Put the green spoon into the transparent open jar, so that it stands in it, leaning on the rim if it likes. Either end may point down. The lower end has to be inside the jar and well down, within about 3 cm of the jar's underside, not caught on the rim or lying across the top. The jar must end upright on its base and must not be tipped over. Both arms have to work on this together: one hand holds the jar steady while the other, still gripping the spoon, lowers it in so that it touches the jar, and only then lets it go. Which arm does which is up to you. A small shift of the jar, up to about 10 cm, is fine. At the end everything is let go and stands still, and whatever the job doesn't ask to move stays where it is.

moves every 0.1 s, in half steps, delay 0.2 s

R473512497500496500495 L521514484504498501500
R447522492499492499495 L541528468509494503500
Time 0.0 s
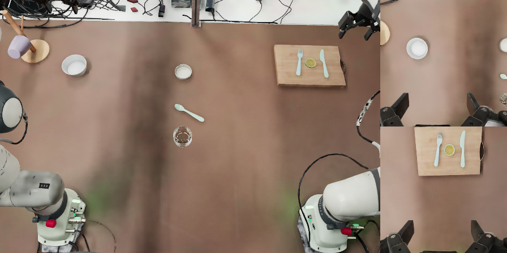C567 R640715428497600492600503495087e629649315 L385700445503600501600498493087e368652329

R452520493499492499500 L537526469507496504500
R457518493500494497495 L532526472507496504500
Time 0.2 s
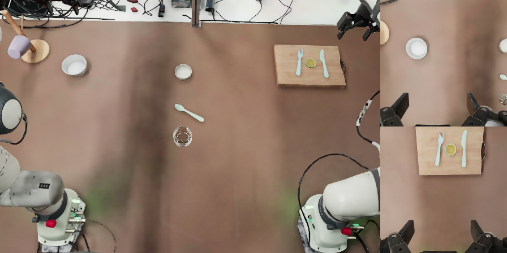C567 R637716428497600491600503497084e629649315 L387702443502600502600498494087e368652326

R454520490500492500495 L535530475509494503500
R435528488500490500500 L551540463510494504500
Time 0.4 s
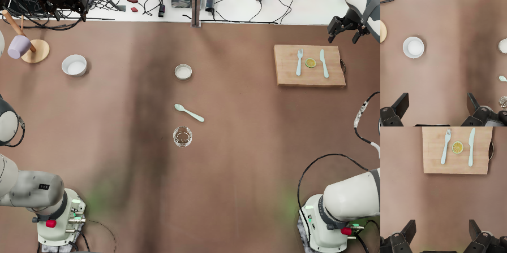C567 R632719427498600491600502500082e628649314 L391704440501600505600500495087e368650320

R435528491499490499495 L549536456510494504500
R443526491500490497495 L543532463510494504500
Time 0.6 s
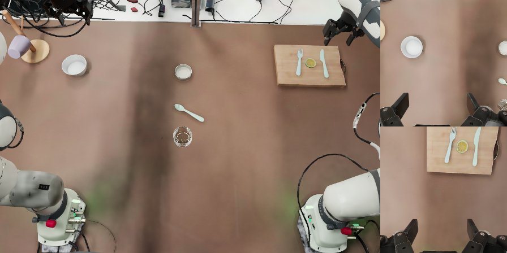C567 R626721426498599490600502504077e627649313 L396708437500600508600500497087e369649316

R442526492500490497500 L543536466510494504500
R437528491501490499495 L548536463510494504500
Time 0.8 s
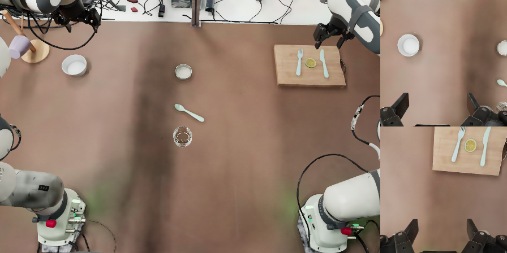C567 R619724425499599489600502507074e626649313 L401711433498599511600502500087e369648310

R440526491499490499495 L547536462510492504500
R442526489499492499500 L541534465510492504500
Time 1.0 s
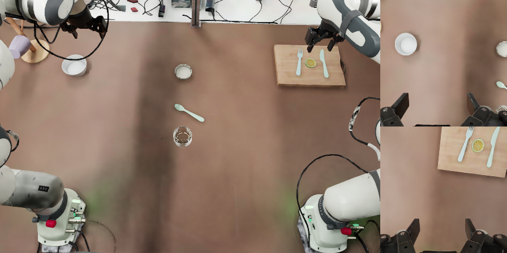C567 R612727424500599489599501511071e625649313 L406715429497599514600503502087e370647306

R439528492499492499495 L545536463511494505500
R440530493499490499495 L545534463511494505500
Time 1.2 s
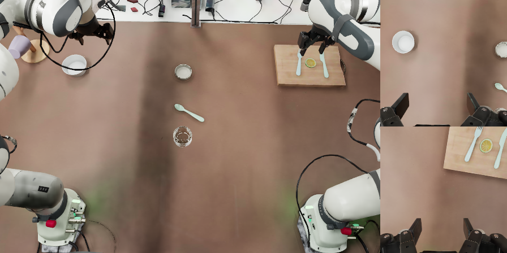C567 R606730423501599489599501515067e624649313 L411719425495598517600504505087e370647302

R442530492499490499500 L545536463510494504500
R440528493500490497495 L546536466510492504500
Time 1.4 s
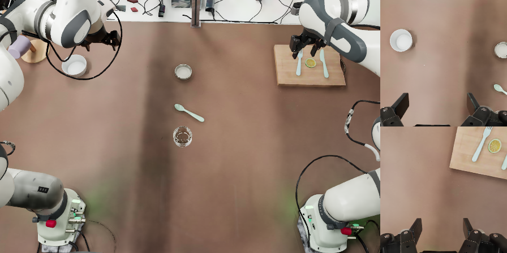C567 R600732422502599488598501518064e623649314 L416722421493598521600506507087e370647299

R439528492501490499495 L546536466513492504500
R439528492499490499500 L545534463513494504500
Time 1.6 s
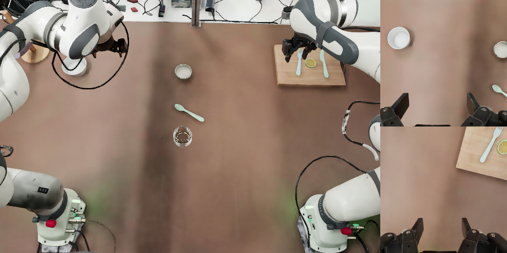C567 R593736421502599487597500522061e621650315 L421726417491597524599507510087e371647296

R442530492499490499494 L544534462510494504500
R442530495499488499494 L543534466510492504500
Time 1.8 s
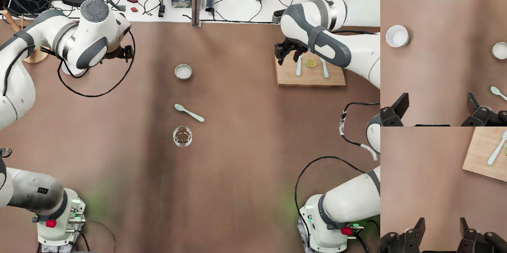C567 R587739420503599487596500526057e620650316 L426730414489595528599508513087e371647294

R440528493500488497500 L546536469511492505500
R440528493500490497496 L547536467511494505500
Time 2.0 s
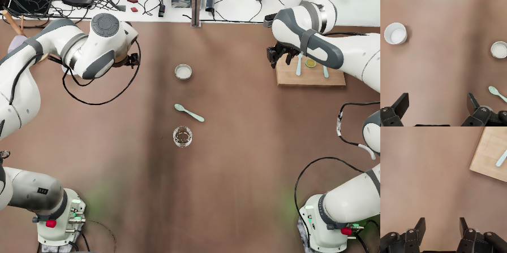C567 R580742419504599487595500530053e618651318 L430733410487594531598509515087e372647292

R439528495499490499500 L546536466511494505500
R442528495499490499500 L547536467511492502500
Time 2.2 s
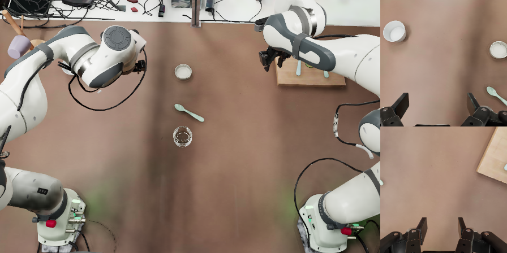C567 R574745418506599486594499535051e616652319 L435737406485593534598510518087e373647292

R442530495499490499500 L546538466511492502500
R439530495501488499500 L547538467511492505500
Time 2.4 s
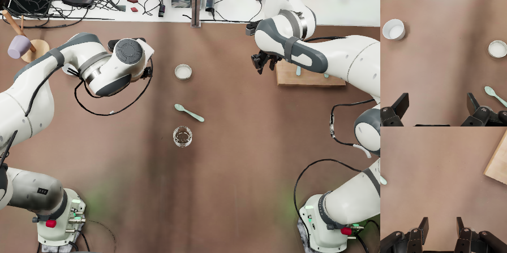C567 R568748417506599486592499538046e614653321 L440740402482591537597510521087e374647292

R440530493499488499500 L546536469511492505500
R440530493499490499500 L547536467511492505500
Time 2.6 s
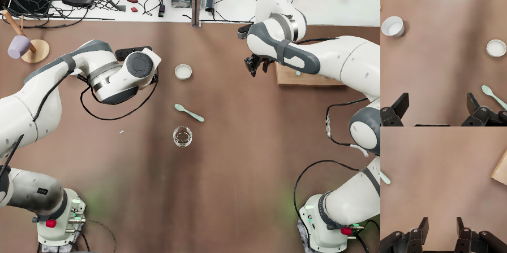C567 R561751416507599486591499542046e612654323 L445744399480589540597511524087e376647293

R442530495499490499500 L546534469511492505500
R442530495500488497500 L546534469511492505500
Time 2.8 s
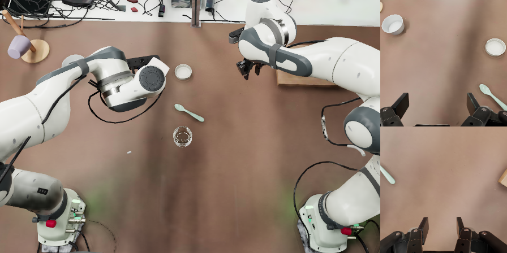C567 R555755415508599486589499546046e610656326 L450748395478587543596511527087e378648295

R440532493500488497500 L547536470513492504500
R439532495499488499500 L547536470513492504500
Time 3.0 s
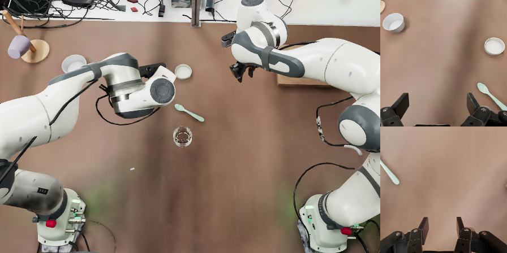C567 R549758414509598485587499550046e607658328 L455752391475585546595512530087e379648299

R442532495499488499500 L546538469511492505500
R442532495499488499500 L548536469513492507500
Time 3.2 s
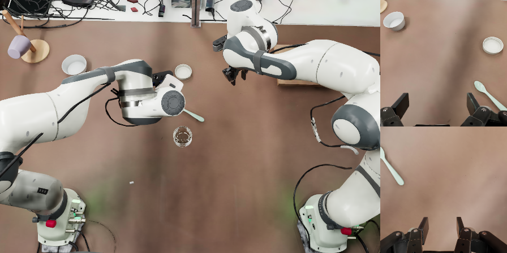C567 R542761413511598485584499554046e604660331 L459756388472583549594511533087e382649304

R442534495499488499500 L547536470514490505500
R443534496499488499500 L548538469514490505500
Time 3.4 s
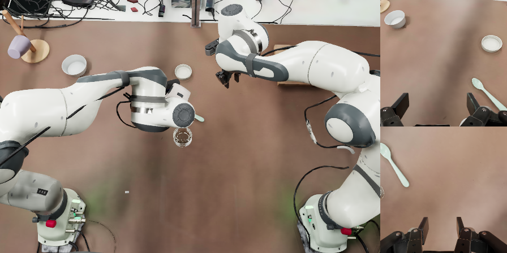C567 R536765412512598485582499558046e601663333 L464760384469580552592512536087e384650312

R445534495500486497500 L546536469514492505500
R443534493498486496500 L549538472514492505500
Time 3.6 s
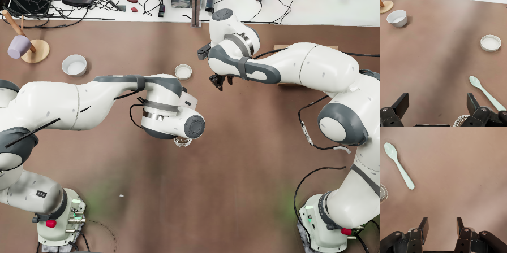C567 R530769411512598485579499561046e598666335 L469764380466577554591512540087e389654320

R443534493497488497500 L546538472514490505500
R445536498499488499500 L546538472514490505500
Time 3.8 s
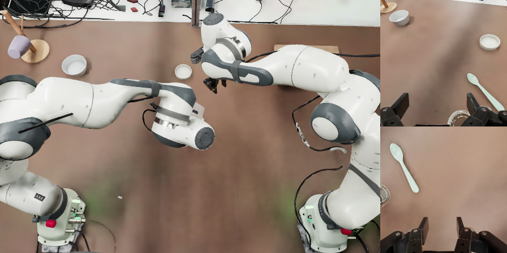C567 R524773411514598486576499565046e594670338 L473768377463573557590511543087e395658327

R448536497499486499500 L546540472516490507500
R446536493499486499500 L546540472516490507500
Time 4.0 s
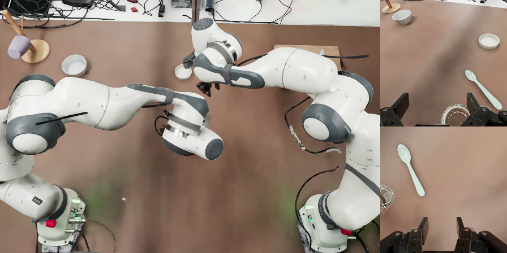C567 R518777410515598485573499569046e590674340 L478772374460570559588511547087e402663331

R446540493497486497500 L546542472516488507500
R449542496497486497500 L546542474516488507500
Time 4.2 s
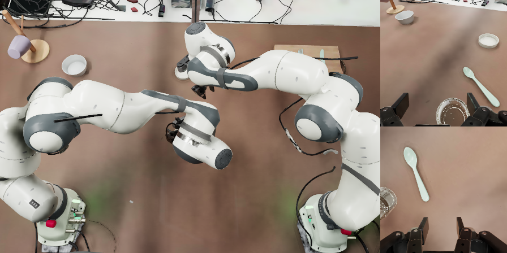C567 R513781409516598486569499572046e587679341 L482777370456566562586510550087e409670333

R449542496499486499500 L543542477517488508500
R449544496500484497500 L540546477520486508500
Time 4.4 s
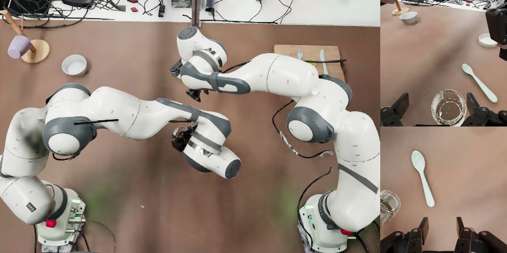C567 R507785408518597485565500576046e582684343 L487781367452561563584509554087e418677333

R455546496498484496500 L538548480520486508500
R459546497497486497500 L533544485517488508500
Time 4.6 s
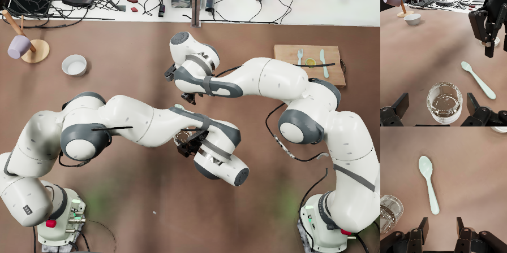C567 R502790407519597486561500579046e578691344 L491786365448555565581507558087e426685331

R476528502499492499500 L524526492511492505500
R489520503500496500500 L507518504510492504500
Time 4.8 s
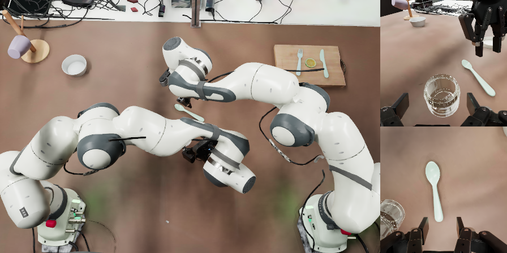C567 R497796406521597486556500583046e574698344 L494792362444549566578505562087e433694327

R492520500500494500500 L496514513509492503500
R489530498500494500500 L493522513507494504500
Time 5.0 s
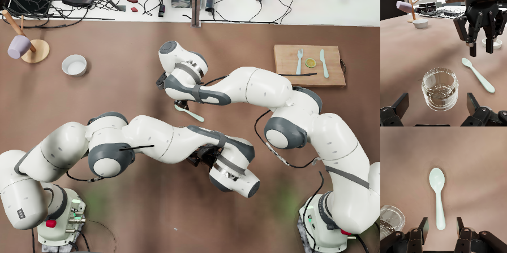C567 R495799406521597486554500584046e572703345 L496794362441545567576504565087e437701325

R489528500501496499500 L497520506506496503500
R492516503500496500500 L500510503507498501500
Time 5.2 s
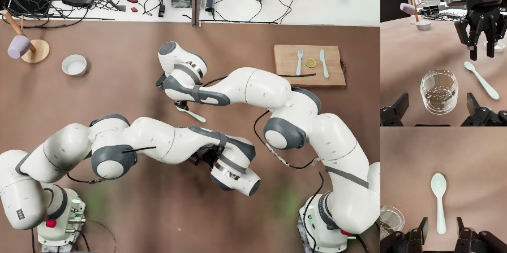C567 R494801406522597486552500585046e571704345 L495796363438543566574503567087e438704324

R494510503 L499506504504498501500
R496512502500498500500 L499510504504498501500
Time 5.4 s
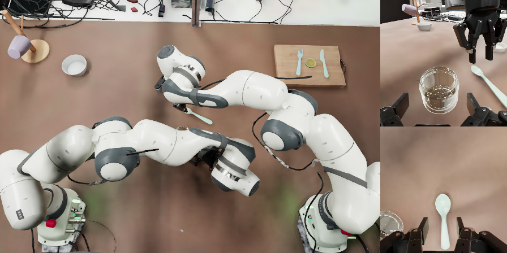C567 R493804406522597487551500586046e570707345 L494798364437541566573502568087e439706323

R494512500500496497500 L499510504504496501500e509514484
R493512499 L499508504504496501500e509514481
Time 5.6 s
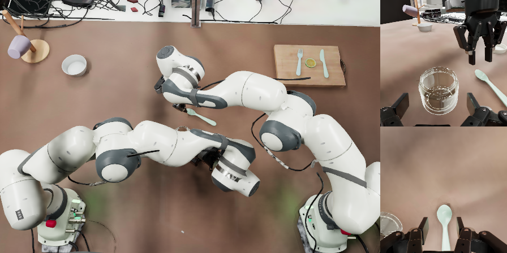C567 R493805406522597487550501586046e570709345 L494799364437540567573502568087e439707323

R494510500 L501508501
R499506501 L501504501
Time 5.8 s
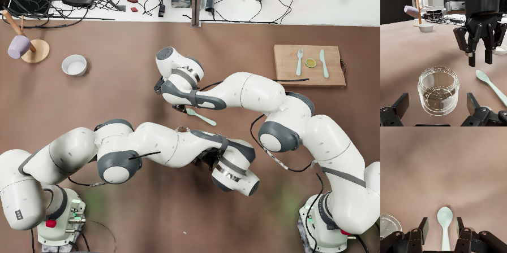C567 R492807406523596487549500587046e569711345 L494800365436538566572501569087e440709322

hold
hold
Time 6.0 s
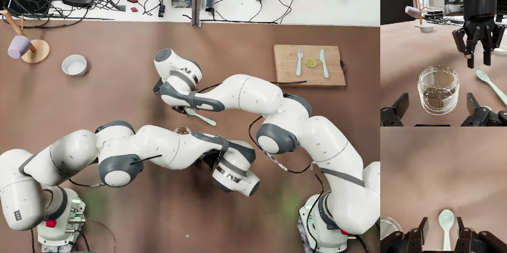C567 R492808406523596487549500587046e568713344 L494801365435538566572500570087e441709321

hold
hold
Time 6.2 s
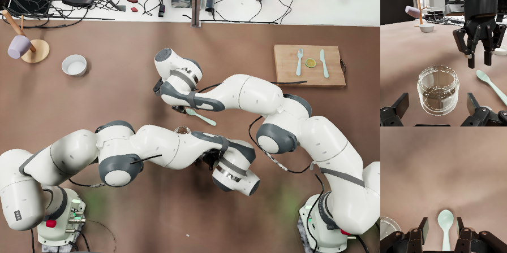C567 R492808406523596487549500587046e568713344 L494801365435538566571501570087e441710321

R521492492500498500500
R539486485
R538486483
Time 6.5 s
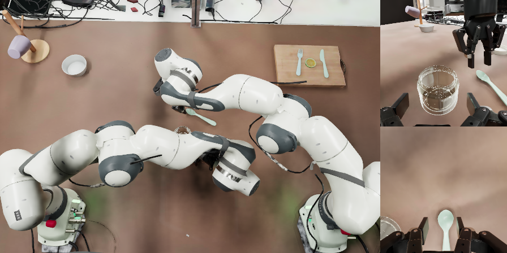C567 R492808406523596487549500587046e569711344 L494801365435538566572501570087e441710321

R528500485
R521514487
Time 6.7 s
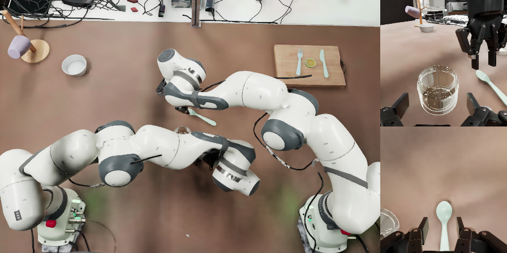C567 R497806404524596487548500588046e571704344 L494801365435538566572501570087e441710321

R525514488500500503500
R522502494
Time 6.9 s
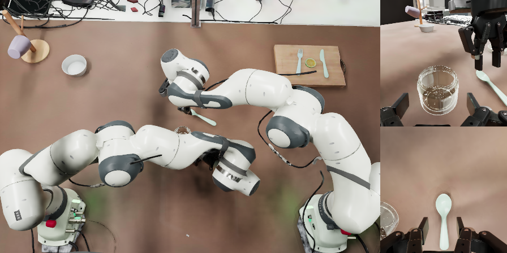C567 R499806403524596487548500588046e573699344 L494801365435538566572501570087e441710321

R517500491
R511506491
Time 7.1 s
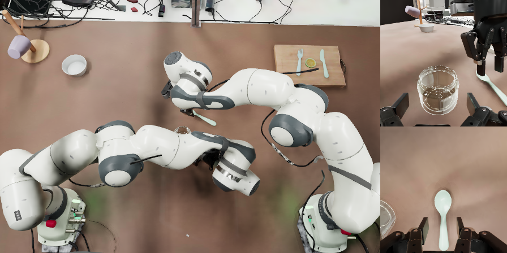C567 R501807402523596487548500588046e575697344 L494801365435538566572501570087e441710321

R512506493
R514502494
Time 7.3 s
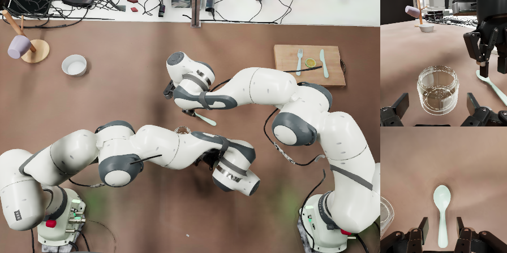C567 R503807401523597487548500588046e576694344 L494801365435538566572501570087e441710321

R514502494
R505502494
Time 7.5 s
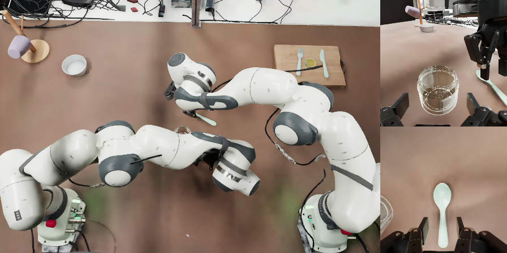C567 R504808401523597487548500588046e577693344 L494801365435538566572501570087e441710321

hold
hold
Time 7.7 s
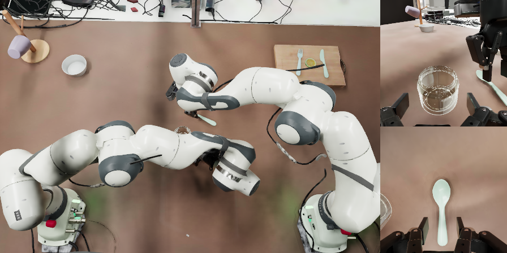C567 R505808400523597487548500588046e578692344 L494801365435538566572501570087e441710321

hold
R500506500
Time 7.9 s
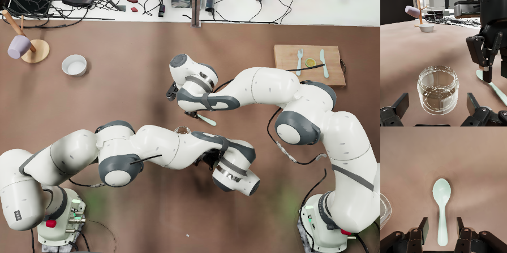C567 R505808400523597487548500588046e578692344 L494801365435538566572501570087e441710321

R500512500
R499512499
R499512499500500500483
R499512501500500500483
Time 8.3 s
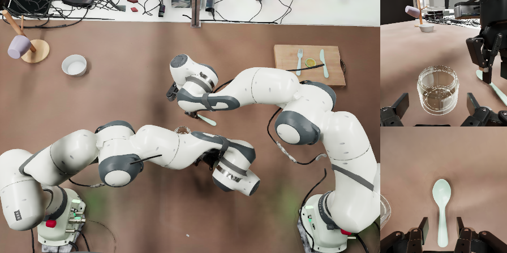C567 R505809400522597487548501588046e578692344 L494801365435538566572501570087e441710321

R499512501500500500486
R499514501
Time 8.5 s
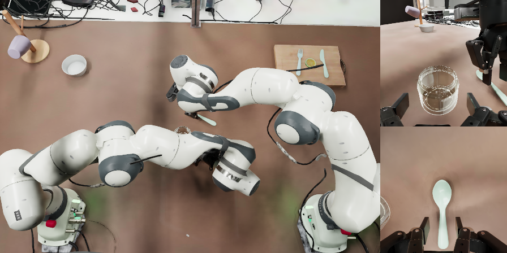C567 R505810400522597487548501588038e577693344 L494801365435538566572501570087e441710321

R499512501
R499510501 Le504500487
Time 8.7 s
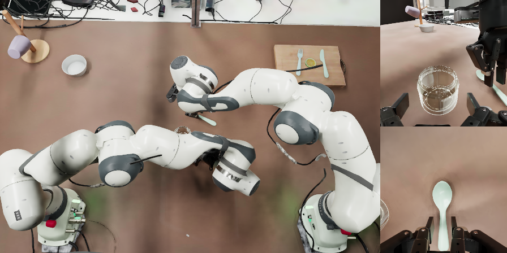C567 R505812400522597487548501588029e577693345 L494801365435538566572501570087e441710321

R500512503 Le504498487
R500514503
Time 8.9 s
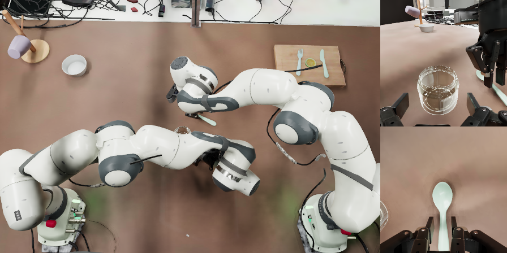C567 R505813400522597487548501588029e577694345 L494801365435538566571501570087e441709321

R500512503
R499510501
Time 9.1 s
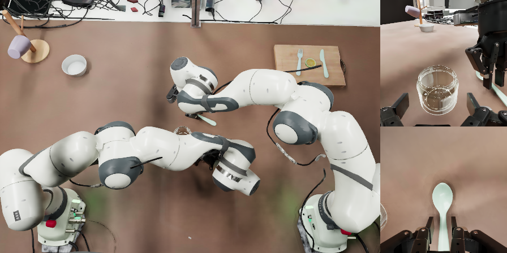C567 R505814400522597486548501588029e577694345 L494801365435538566572501570087e441709320

R500508503
R500510503
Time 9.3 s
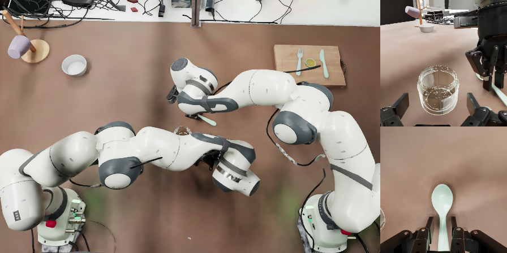C567 R505815400522597486548501588029e577695345 L494801365435538566572501570087e441709320

R500514503
R499512501
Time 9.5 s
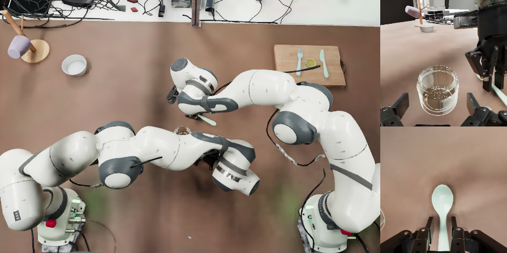C567 R505815400522597486548501588029e577695345 L494801365435538566572501570087e441709320

R499516501
R500500500
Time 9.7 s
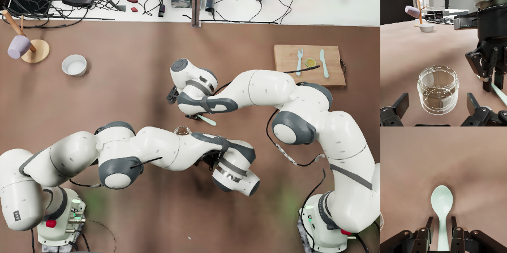C567 R505816400522597487548501588029e577696345 L494801365435538566572501570087e441709320

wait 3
L493504507
R500498500 L486508512
R501498501500500500471 L478514518
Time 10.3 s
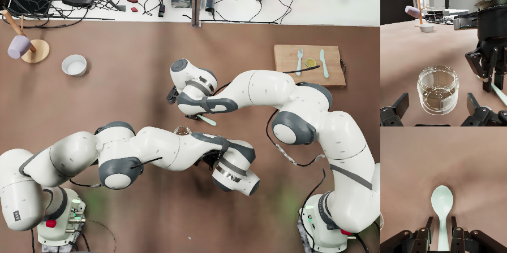C567 R505816400522597487548501588029e577696345 L494801365435538566572501570087e441709320

R501498501500500500471 L474514522
R500500500500500500474 L474514525
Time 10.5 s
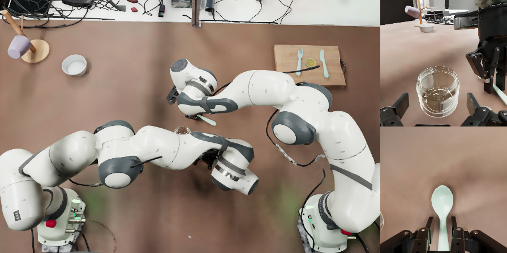C567 R505816400522597487548501588027e576696345 L492802367435538566571501570087e440708321

R499500499500500500485 L475514526
R499488499500500500488 L478512523
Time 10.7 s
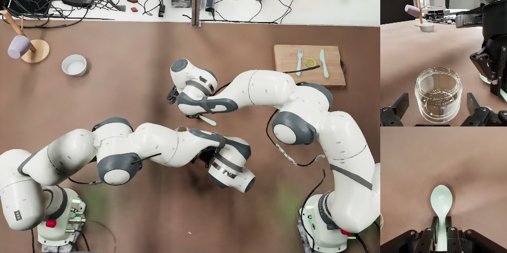C567 R505816400522597487548501588014e577695345 L489803369435538566571501570087e439707322

R500476500500500500488 L481510520e496488499
R496456493497494506488 L486506515e498488493
